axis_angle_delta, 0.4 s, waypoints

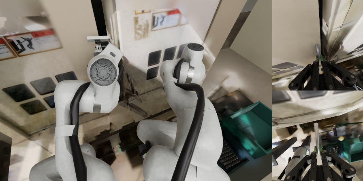R 221 -437 372, 10 -6 -99, 2 -100 6, 15. L 327 -29 605, 81 -2 -58, -4 -100 -1, 11. Camera -223 -19 1049, 60 -20 -77, -31 -95 0

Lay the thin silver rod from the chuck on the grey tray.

right position: -1.5 -10.1 -6.5; rotation: 0.69 0.15 -0.71 4.9; gripper: 0.0
left position: 0.4 -5.2 0.0; rotation: -0.37 0.09 -0.92 1.2; gripper: 0.0
